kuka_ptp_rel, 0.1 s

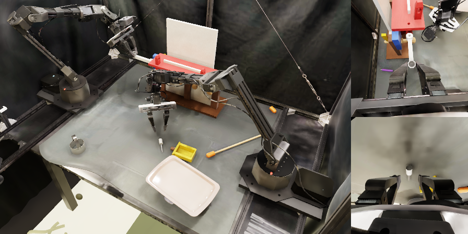R joints -9 43 -25 21 94 40, -16 -13 51, -40 -32 -86, 63 -77 -1, 32. L joints 70 -28 40 -45 66 84, 201 253 217, 0 -70 -72, -100 -1 0, 19. Camera -682 -461 855, 64 36 -68, 49 -87 0

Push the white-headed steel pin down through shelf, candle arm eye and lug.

R: GRIP(33.2)
L: PTP_REL {A1 -0.44, A2 0.09, A3 -0.12, A4 0.16, A5 -0.34, A6 -0.20}
L: GRIP(0.0)
